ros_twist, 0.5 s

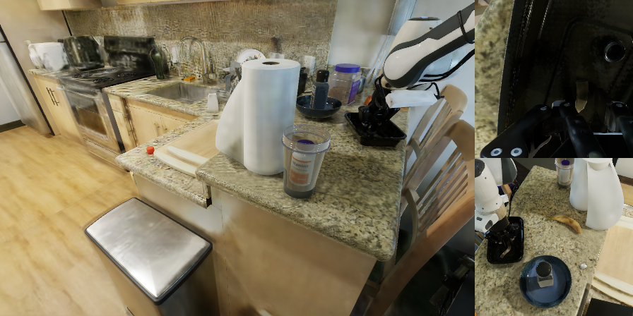R 587 -243 22, 19 -10 -98, 49 87 0, 30. Camera 261 574 377, 69 -49 -53, -59 -80 -2

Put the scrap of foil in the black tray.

twist: {linear: {x: 0.001, y: -0.001, z: 0.002}, angular: {x: 0.00, y: 0.00, z: 0.00}}
gripper: {position: 0.029}
